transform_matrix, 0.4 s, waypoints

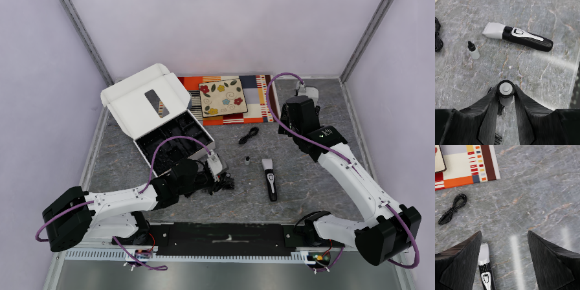R 323 -232 230, 81 -14 -57, -15 -99 3, 58. L 172 -10 128, 38 -87 -31, -91 -41 2, 18. Camera -165 -4 944, 49 4 -87, 1 -100 -3
right matrix: 0.566 -0.149 0.811 0.323 -0.064 -0.988 -0.137 -0.232 0.822 0.026 -0.569 0.230; gripper: 0.058
left matrix: 0.140 -0.913 0.382 0.172 -0.278 -0.407 -0.870 -0.010 0.950 0.016 -0.311 0.128; gripper: 0.018

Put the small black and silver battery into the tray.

right matrix: 0.565 -0.150 0.811 0.323 -0.065 -0.988 -0.137 -0.232 0.823 0.025 -0.568 0.230
left matrix: 0.384 -0.870 0.309 0.249 -0.681 -0.493 -0.542 0.123 0.624 -0.003 -0.782 0.131; gripper: 0.000
